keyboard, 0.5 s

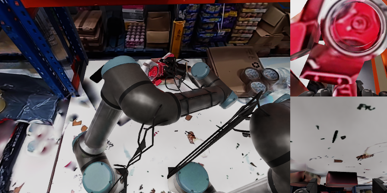R 471 811 344, -77 53 35, -41 0 -91, 87. L 87 745 702, -75 21 63, -15 -98 14, 39. Camera 950, -1 84 54, 100 1 0

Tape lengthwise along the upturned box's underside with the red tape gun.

L> a138 f13 s26 k5 q16 l8 x39
